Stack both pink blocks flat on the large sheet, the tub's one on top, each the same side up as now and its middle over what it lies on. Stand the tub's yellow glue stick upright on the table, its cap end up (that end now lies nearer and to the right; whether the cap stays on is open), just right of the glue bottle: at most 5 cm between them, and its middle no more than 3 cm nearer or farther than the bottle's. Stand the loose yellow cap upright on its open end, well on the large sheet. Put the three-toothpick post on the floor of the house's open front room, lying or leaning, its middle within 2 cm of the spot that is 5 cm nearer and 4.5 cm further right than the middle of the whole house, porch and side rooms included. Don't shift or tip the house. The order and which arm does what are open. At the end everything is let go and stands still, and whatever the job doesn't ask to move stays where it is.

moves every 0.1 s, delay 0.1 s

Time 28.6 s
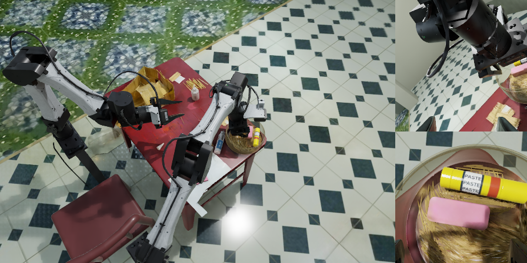C558 R545711387545589506499507400075 L487676384596505527517564425040

R506496497498502495500 L500502500
R506497497498502495500 L500503500
R505498497498502496500 L500503500
R504499498499501497500 L500503500
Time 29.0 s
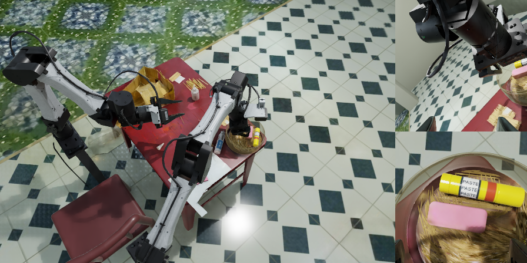C558 R546711386548588504498506400075 L487676384596505527517564425040

R502499499 L500503500
L500503500
L500502500
hold
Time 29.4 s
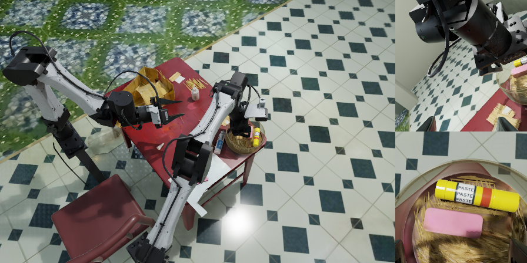C558 R547711386549587503497505400075 L487677384596506527517564425040

R500498501
R500496501
R500496501
R500496501
